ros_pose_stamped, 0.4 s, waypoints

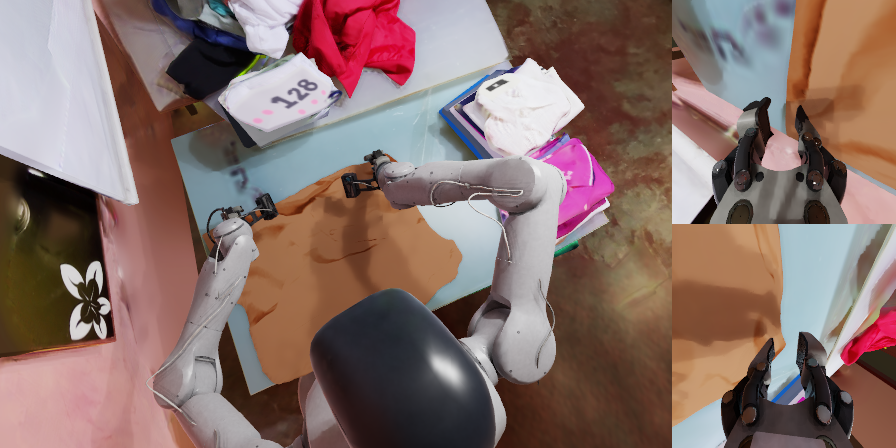R 537 -303 40, 60 -9 -80, 79 -13 60, 31. L 573 136 40, 50 -1 -87, -87 3 -50, 31. Camera 190 16 1175, 20 -11 -97, -48 -88 0
right_pose: {position: {x: 0.5370, y: -0.3026, z: 0.0396}, orientation: {x: 0.721, y: 0.616, z: 0.209, w: 0.239}}
right_gripper: {position: 0.0305}
left_pose: {position: {x: 0.5729, y: 0.1362, z: 0.0403}, orientation: {x: -0.671, y: 0.695, z: -0.183, w: 0.182}}
left_gripper: {position: 0.0309}

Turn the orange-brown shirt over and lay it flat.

right_pose: {position: {x: 0.5432, y: -0.3021, z: 0.0300}, orientation: {x: 0.720, y: 0.617, z: 0.209, w: 0.238}}
right_gripper: {position: 0.0296}
left_pose: {position: {x: 0.5780, y: 0.1338, z: 0.0314}, orientation: {x: -0.670, y: 0.696, z: -0.183, w: 0.182}}
left_gripper: {position: 0.0296}
